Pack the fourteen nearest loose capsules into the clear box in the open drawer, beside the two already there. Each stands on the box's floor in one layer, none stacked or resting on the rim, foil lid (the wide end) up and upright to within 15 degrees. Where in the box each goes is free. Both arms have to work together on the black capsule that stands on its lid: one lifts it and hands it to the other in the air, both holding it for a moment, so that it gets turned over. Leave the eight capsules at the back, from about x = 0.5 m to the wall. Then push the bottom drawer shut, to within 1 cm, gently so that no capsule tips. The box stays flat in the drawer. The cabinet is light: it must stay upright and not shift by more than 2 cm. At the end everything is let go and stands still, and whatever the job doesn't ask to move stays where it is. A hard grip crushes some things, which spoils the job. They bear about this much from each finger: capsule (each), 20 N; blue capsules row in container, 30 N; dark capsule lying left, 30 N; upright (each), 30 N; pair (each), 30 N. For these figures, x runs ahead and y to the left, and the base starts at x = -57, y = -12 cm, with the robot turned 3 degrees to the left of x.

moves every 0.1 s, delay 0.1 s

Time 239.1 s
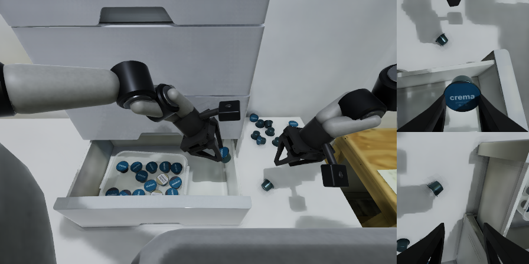C546 R555599322469595503406470482041e625532263 L515591324560579487486494401034e424516276

R501514504502494492500e495512511 L469503500501499508500
R501512508504493491500 L462504502501498510500
R499506507504495494500 L473501502500498507500
R500509504502495494500 L474501502500499507500
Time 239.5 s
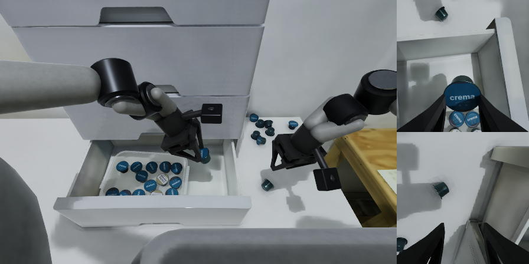C546 R555605323479598503406481473041e623539268 L502592324551585489488494401034e423511270

R501511505502494492500 L467503502501499509500
R500513505503493491500 L461504503501497510500e494494484
R500507505503495494500 L472502503501497507500e495497489
R500507505502495494500 L474502502501498506500
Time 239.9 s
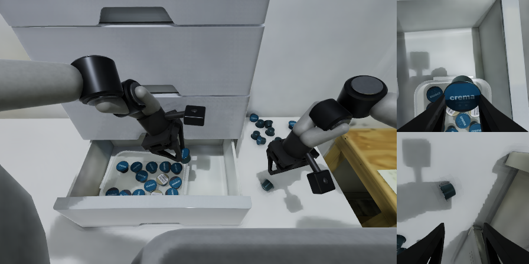C546 R555609324488599504407490465041e621544271 L490594326542590491491494401034e421509266

R502511505503494491500 L471503499500499508500
R500513505503493491500 L462504500500498510500
R500507504502495494500 L473501502501499507500
R501507505502495494500 L472502504501498507500
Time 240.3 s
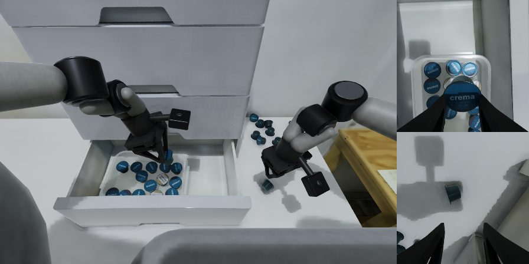C546 R555614325499600506410502457041e617548275 L478595326532595493493495400034e420508261

R501510506503494492500 L466503503500498509500
R500513505503493491500 L460503503501497510500
R499507504502495494500e494495510 L472501503501497507500
R501508505502496494500e494493510 L473505502500498507500
